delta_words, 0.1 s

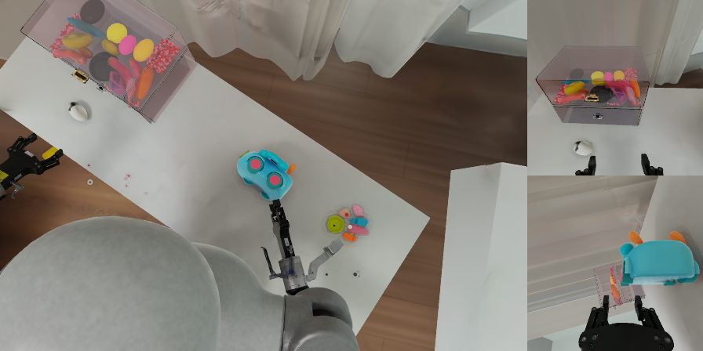R 32 965 19, -24 18 95, -16 96 -22, 40. L -531 867 164, 41 57 71, 86 0 -50, 69. Camera 1123, 0 99 11, 100 0 0

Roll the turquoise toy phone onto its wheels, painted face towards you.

R right 4 up 7 away 2 ccw 4 tipright 1 open 1
